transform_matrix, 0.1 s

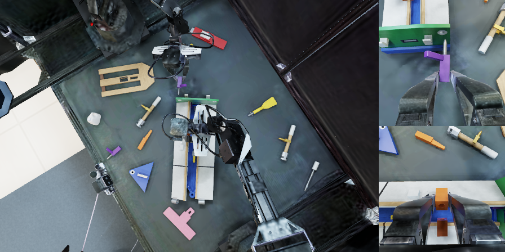R 11 -1 79, -44 29 -85, 57 82 -2, 18. L 92 166 80, -32 -59 -74, -83 56 -8, 13. Camera -4 -55 863, 5 8 -100, 85 -52 0
right matrix: -0.691 0.571 -0.444 0.011 0.490 0.821 0.292 -0.001 0.531 -0.016 -0.847 0.079; gripper: 0.018
left matrix: -0.462 -0.827 -0.321 0.092 -0.588 0.556 -0.587 0.166 0.664 -0.082 -0.743 0.080; gripper: 0.013

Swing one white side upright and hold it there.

right matrix: -0.769 0.565 -0.299 -0.001 0.529 0.825 0.199 0.005 0.359 -0.005 -0.933 0.085; gripper: 0.000
left matrix: -0.461 -0.827 -0.321 0.092 -0.590 0.556 -0.586 0.166 0.663 -0.081 -0.744 0.080; gripper: 0.000
